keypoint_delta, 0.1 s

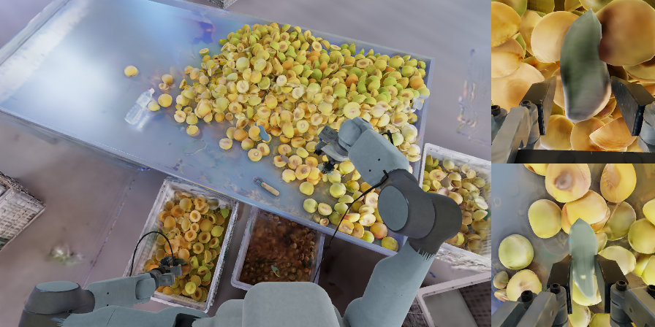R 293 1013 484, -6 100 6, 61 -1 79, 20. L -356 1347 182, 14 90 42, 11 40 -91, 48. Camera 1528, -2 89 46, 100 2 0

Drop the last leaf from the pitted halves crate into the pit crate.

R485503470509499516485500484 L500502491496480548505513468
